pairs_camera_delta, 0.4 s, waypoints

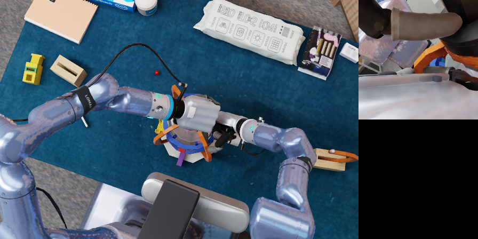R 78 75 1144, -65 72 25, -36 -58 73, 12, tips -22 90 130, -27 120 130, -29 84 76, -47 87 73, -63 88 64. L 33 -12 1092, -20 10 97, 93 33 16, 41, tips 33 78 135, 38 138 133, 36 85 76, 53 87 71, 71 91 66. Camera 1363, 0 -17 -99

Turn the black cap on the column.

R: position x=+1 y=+1 z=+2 rotation rx=+0.0 ry=+0.4 rz=+0.0 grip=-12 thumb thumb_x=+0 thumb_y=-1 thumb_z=+0 index index_x=+0 index_y=+0 index_z=+0 | L: position x=+1 y=+2 z=+0 rotation rx=-0.1 ry=+0.1 rz=+0.1 grip=+2 thumb thumb_x=+0 thumb_y=+0 thumb_z=+0 index index_x=+0 index_y=+0 index_z=+0
